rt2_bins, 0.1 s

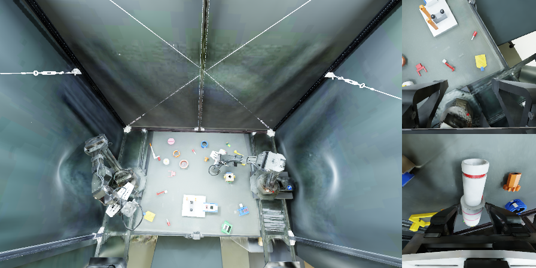R 188 -158 34, 28 -2 -96, 47 88 12, 64. L -147 332 334, -14 -29 -95, -86 51 -3, 64. Camera -196 16 1252, 43 -2 -90, 1 -100 3

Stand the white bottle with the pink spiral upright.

0 128 128 128 128 128 128 0 128 128 128 128 128 128 0
